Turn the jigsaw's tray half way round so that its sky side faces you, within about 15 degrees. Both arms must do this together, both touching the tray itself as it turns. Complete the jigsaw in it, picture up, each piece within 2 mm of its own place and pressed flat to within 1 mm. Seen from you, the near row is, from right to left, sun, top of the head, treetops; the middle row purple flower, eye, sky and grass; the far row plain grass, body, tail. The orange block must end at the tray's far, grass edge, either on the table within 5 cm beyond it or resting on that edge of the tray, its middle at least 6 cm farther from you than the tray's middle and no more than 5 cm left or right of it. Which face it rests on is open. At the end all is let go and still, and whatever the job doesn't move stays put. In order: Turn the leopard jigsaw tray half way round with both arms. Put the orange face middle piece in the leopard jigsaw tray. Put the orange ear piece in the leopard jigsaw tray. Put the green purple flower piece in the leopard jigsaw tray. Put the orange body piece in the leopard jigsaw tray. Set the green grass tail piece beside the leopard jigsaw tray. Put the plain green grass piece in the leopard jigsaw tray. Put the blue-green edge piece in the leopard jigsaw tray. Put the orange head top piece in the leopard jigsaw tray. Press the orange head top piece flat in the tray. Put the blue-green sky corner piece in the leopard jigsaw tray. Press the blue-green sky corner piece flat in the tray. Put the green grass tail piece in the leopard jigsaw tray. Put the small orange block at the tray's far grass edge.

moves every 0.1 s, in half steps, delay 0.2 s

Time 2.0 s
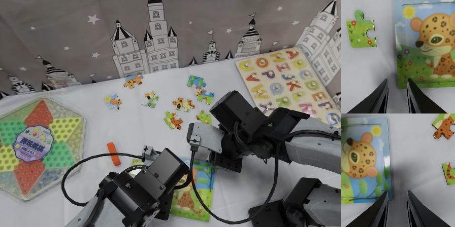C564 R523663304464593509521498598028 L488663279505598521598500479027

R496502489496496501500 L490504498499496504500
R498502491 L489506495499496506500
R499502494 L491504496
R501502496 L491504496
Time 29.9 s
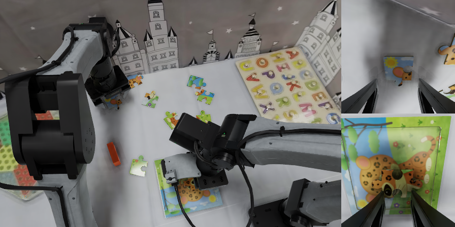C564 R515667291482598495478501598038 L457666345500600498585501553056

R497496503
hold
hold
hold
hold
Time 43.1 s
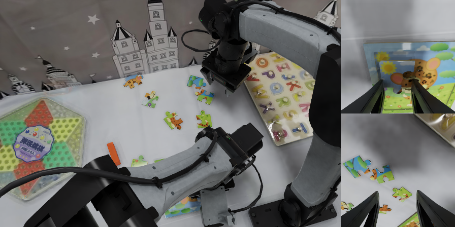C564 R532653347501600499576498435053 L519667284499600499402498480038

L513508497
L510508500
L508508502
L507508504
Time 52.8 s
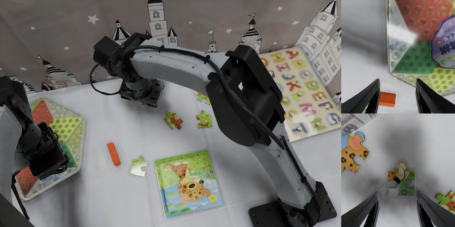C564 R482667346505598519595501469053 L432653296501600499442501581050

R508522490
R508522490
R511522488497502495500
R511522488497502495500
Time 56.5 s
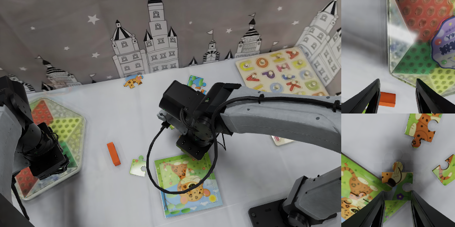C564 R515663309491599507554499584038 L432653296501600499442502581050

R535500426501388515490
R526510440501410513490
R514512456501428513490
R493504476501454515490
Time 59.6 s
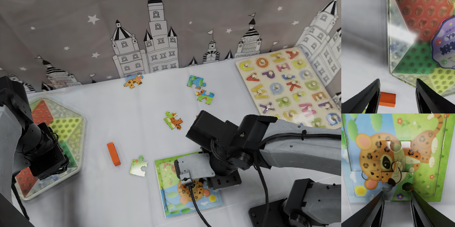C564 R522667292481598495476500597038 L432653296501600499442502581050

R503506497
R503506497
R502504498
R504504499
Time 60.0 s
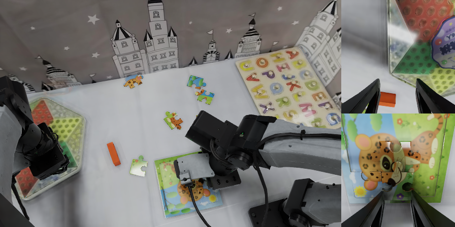C564 R522667291481598495476500597038 L432653296501600499442502581050

R504502501
R504502501
R504502501
R504502501
R504502501
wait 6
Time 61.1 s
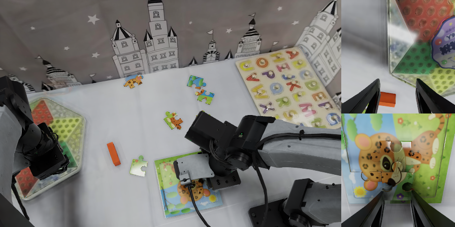C564 R522668291481598495476500597038 L432653296501600499442502581050

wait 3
R508502502
R511502505498500498490
R511500505
R504498501
R495498493
R492498490
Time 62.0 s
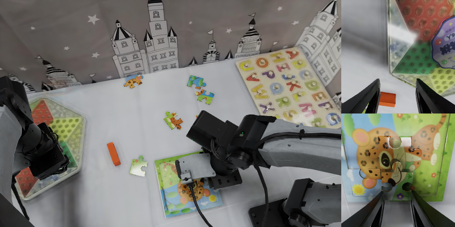C564 R523668292482598495477500597038 L432653296501600499442502581050

R493498492
R495498495
R494498499
R494498499
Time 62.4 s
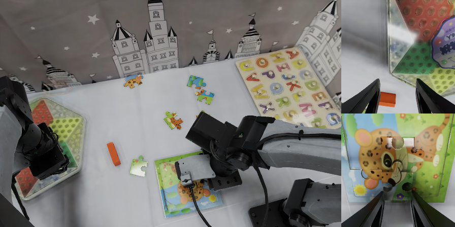C564 R523668291482598495476501597038 L432653296501600499442502581050

R496496499
R496496501
R495494503
R495494503
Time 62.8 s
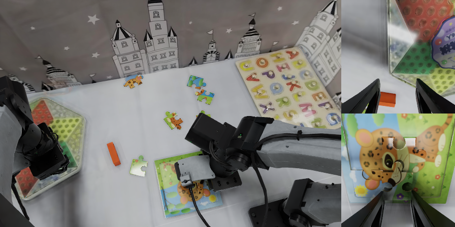C564 R523669291483598495476501597038 L432653296501600499442502581050

R495494503
R496496501
hold
hold
hold
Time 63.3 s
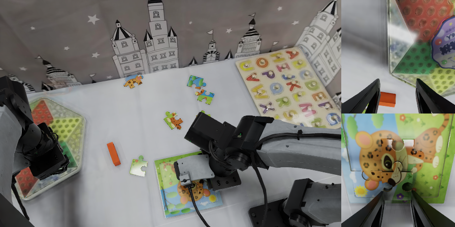C564 R522668291482598495476501597038 L432653296501600499442502581050

hold
R502498500
R506498499501500504490
R502498500
R498500502
R502504500
R502506500
R502506500
R502506500
R502506500
R502506500
R502506500
R502506498
R503506497
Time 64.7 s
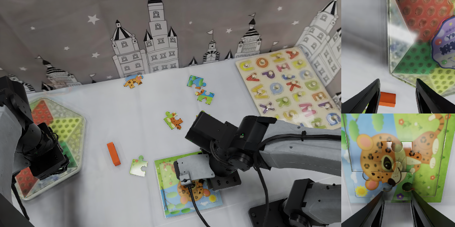C564 R522667291481598496476499597038 L432653296501600499442502581050

R505506497
R505504497
R503502497
hold
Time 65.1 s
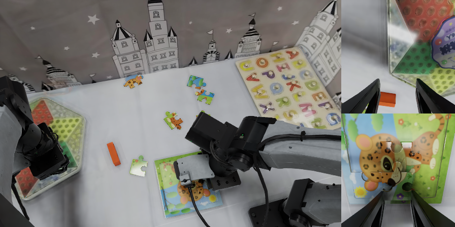C564 R522668291481598496476499597038 L432653296501600499442502581050

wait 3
R505500497498500498490
R507502495
R505502497
R500500500
hold
hold
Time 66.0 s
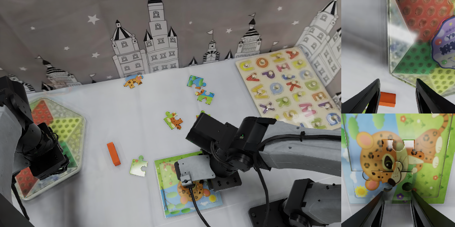C564 R522668291481598495476500597038 L432653296501600499442502581050

R498496502
R498496502
R498496502
R498496502
R496496501
R495496503
R495496503
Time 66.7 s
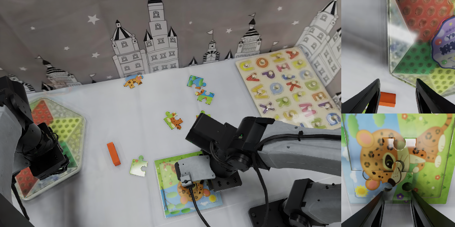C564 R523668291482598494476501597038 L432653296501600499442502581050

hold
hold
hold
hold
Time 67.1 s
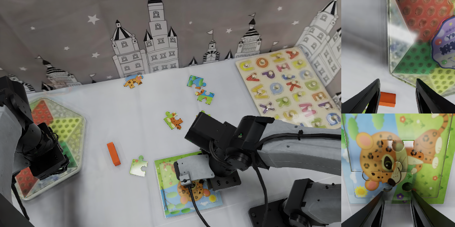C564 R522668291482598495476501597038 L432653296501600499442502581050

R500500500500502500514
R500500500500502500513
R500500500500502498510
hold
hold
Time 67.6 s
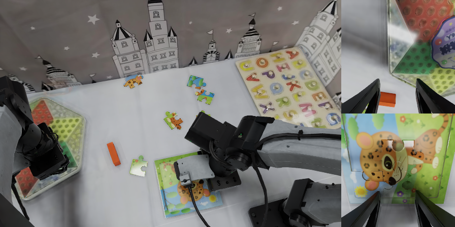C564 R522668291482598495476501597049 L432653296501600499442502581050

hold
hold
hold
hold
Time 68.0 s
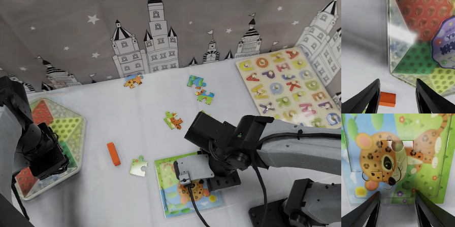C564 R522668291482598495476501597049 L432653296501600499442502581050

hold
R502482500
R500462500
R495450515502496502500
R490446526502492502500
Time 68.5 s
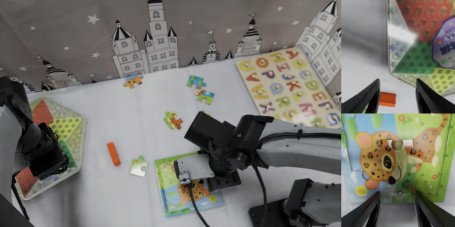C564 R522667291483598495477501597049 L432653296501600499442502581050

R477466565500480500500
R466484597498468498500
R453502627496456499500
R443502637497446503500
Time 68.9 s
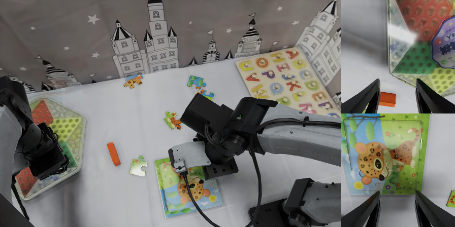C564 R518659299482598496474499597049 L432653296501600499442502581050

R440510634497442505505
R441520628497442505505
R460530587495450503500
R480534555493460503500
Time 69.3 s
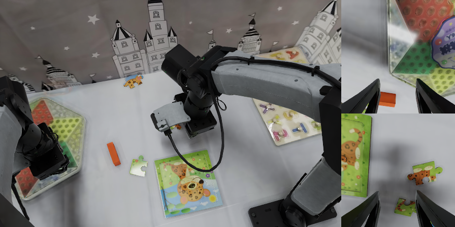C564 R508660324485599493457499590052 L432653296501600499442502581050

R497522514491472502500
R503510497491482502500
R504504491493490503500
R504502491493494503500
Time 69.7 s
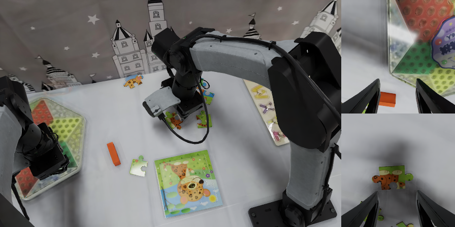C564 R503665335486599491443499582053 L432653296501600499442502581050

R504502493493496503500
R504502493493496503500
R504502493494498501500
R503502495
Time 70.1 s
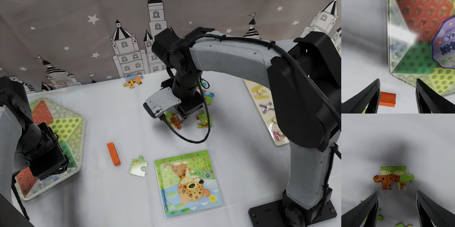C564 R503665335485598490440500580053 L432653296501600499442502581050

R501502496
hold
hold
hold
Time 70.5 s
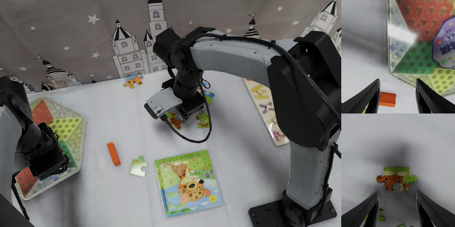C564 R503665334485598487440501580053 L432653296501600499442502581050

R502510500
R502522500
R502528498
R502532498
R505530497
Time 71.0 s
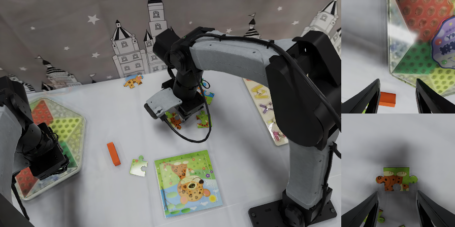C564 R503666334485598487440501580053 L432653296501600499442502581050

R505526497
R502522498
R503518497
R503516497
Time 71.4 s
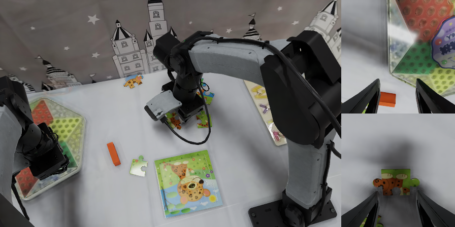C564 R503669334485598487440502580053 L432653296501600499442502581050

R505514495
R505512495
R505512495
R505512495
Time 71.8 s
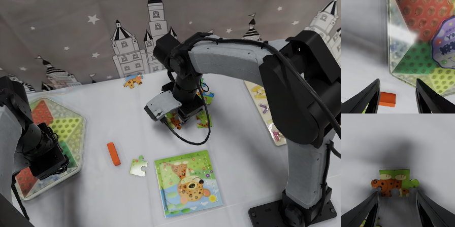C564 R503669334485598487440501580053 L432653296501600499442502581050

R505510495
R502506498
R502504500
hold
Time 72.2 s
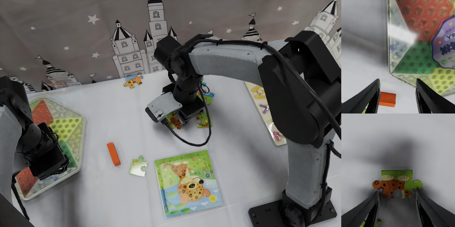C564 R503670333485598487440502580053 L432653296501600499442502581050

R502504500502502500472
R500504500502502500472
R505502495498502498484
R505502495498500498489
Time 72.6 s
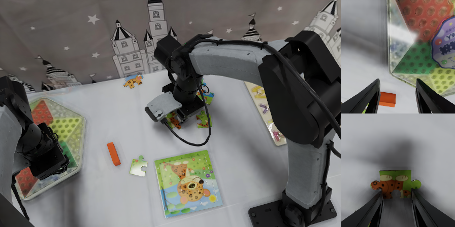C564 R503670334484598488440500580042 L432653296501600499442502581050

R505484495498500498489
R505466495498500498489
R506442493498506498490
R504420491500508498490
R502424484504532501490
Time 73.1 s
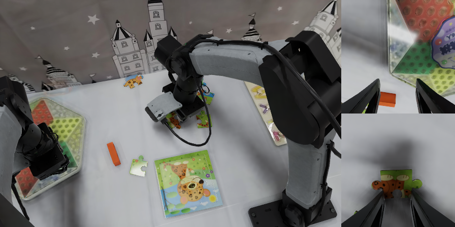C564 R504670333485598487440501580038 L432653296501600499442502581050

R497432477507552504490
R503452458506578501490
R502470445504596499490
R498476446506608501490
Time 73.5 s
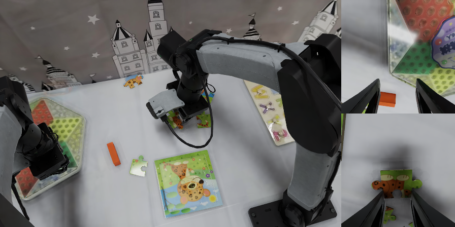C564 R505664331484598488449503586038 L432653296501600499442502581050

R492474455510616502490
R490472463513620505490
R489472467513624505490
R491474465513626505490
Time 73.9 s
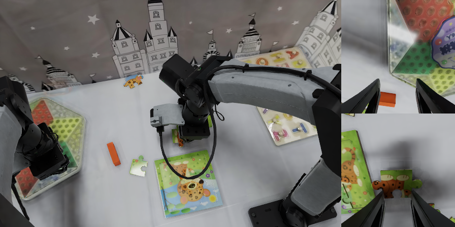C564 R509664318485599493492506599038 L432653296501600499442502581050

R494474464513626505490
R494474462513628507490
R498474461513628507490
R500488465513626507490
